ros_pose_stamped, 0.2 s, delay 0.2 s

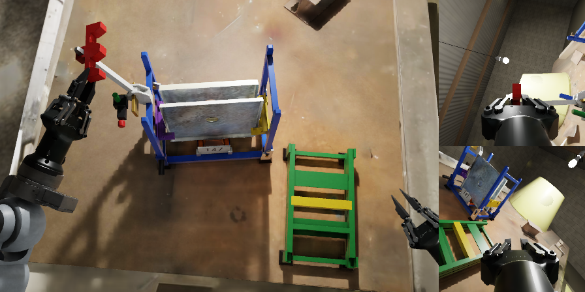R 387 -330 221, 83 48 -28, 54 -57 62, 21. L 503 324 467, 93 -33 17, 6 -32 -95, 20. Camera 156 56 1149, 32 3 -95, 8 -100 0
right_pose: {position: {x: 0.3867, y: -0.3300, z: 0.2215}, orientation: {x: 0.654, y: 0.461, z: 0.597, w: 0.052}}
right_gripper: {position: 0.0212}
left_pose: {position: {x: 0.5033, y: 0.3239, z: 0.4674}, orientation: {x: -0.443, y: 0.468, z: -0.681, w: 0.347}}
left_gripper: {position: 0.0199}

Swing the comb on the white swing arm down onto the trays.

right_pose: {position: {x: 0.3867, y: -0.3301, z: 0.2214}, orientation: {x: 0.654, y: 0.461, z: 0.598, w: 0.051}}
right_gripper: {position: 0.0209}
left_pose: {position: {x: 0.5086, y: 0.2704, z: 0.4748}, orientation: {x: -0.398, y: 0.573, z: -0.596, w: 0.397}}
left_gripper: {position: 0.0000}
